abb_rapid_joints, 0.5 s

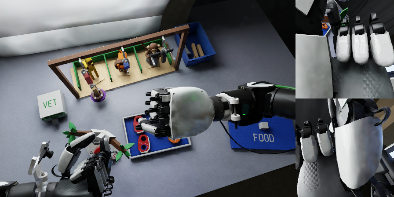R joints -39 -64 64 -51 73 -54, 348 3 180, 1 68 -73, 5 -73 -68, 16, tips 23 94 79, 27 55 84, 23 74 8, 41 72 -2, 58 70 -13. L joints 73 -58 63 54 -77 163, 334 118 179, 84 -52 -13, -53 -84 -13, 12, tips 34 -90 68, 36 -56 74, 15 -76 6, 30 -74 -6, 46 -72 -18. Camera 225 27 636, 36 -7 -93, -20 -98 0
T_ROB_R: MoveAbsJ [-39.2,-63.6,63.9,-50.7,72.6,-54.3], vmax, fine, tool0;
T_ROB_R: g_MoveTo 15.8;
T_ROB_R: Set_thumb [23.3,93.9,78.6];
T_ROB_R: Set_index [27.1,55.4,84.2];
T_ROB_R: Set_middle [23.2,74.4,8.0];
T_ROB_R: Set_ring [40.5,72.0,-2.3];
T_ROB_R: Set_little [57.7,69.6,-13.1];
T_ROB_L: MoveAbsJ [73.0,-57.8,63.2,54.2,-77.1,163.4], vmax, fine, tool0;
T_ROB_L: g_MoveTo 12.3;
T_ROB_L: Set_thumb [34.5,-90.5,67.6];
T_ROB_L: Set_index [35.7,-55.7,74.4];
T_ROB_L: Set_middle [14.9,-75.9,5.7];
T_ROB_L: Set_ring [30.1,-74.2,-5.6];
T_ROB_L: Set_little [45.6,-72.4,-17.9];

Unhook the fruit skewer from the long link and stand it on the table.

T_ROB_R: MoveAbsJ [-29.0,-66.2,60.9,-59.9,52.7,-53.8], vmax, fine, tool0;
T_ROB_R: g_MoveTo 25.4;
T_ROB_R: Set_thumb [23.2,95.0,78.9];
T_ROB_R: Set_index [27.0,54.9,84.4];
T_ROB_L: MoveAbsJ [83.2,-54.2,60.4,40.5,-81.6,163.2], vmax, fine, tool0;
T_ROB_L: g_MoveTo 0.0;
T_ROB_L: Set_thumb [34.9,-90.9,67.4];
T_ROB_L: Set_index [35.8,-55.1,74.7];
